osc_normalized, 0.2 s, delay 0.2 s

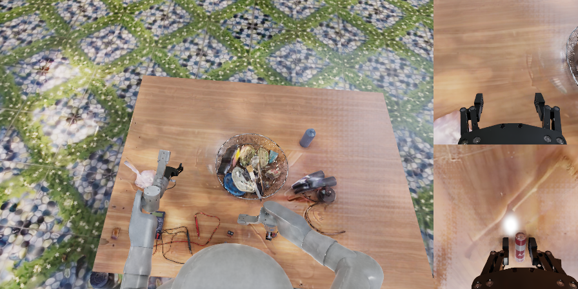R 342 -220 18, -3 -17 -99, 98 -19 0, 27. L 571 246 188, 82 -10 -57, -12 -99 0, 69. Camera 66 37 1327, 48 1 -88, 7 -100 3

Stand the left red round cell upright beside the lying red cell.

[-0.002, -0.001, 0.035, 0.012, 0.004, -0.010, 0.09, 0.000, 0.000, 0.000, 0.000, 0.000, 0.000, -1.00]
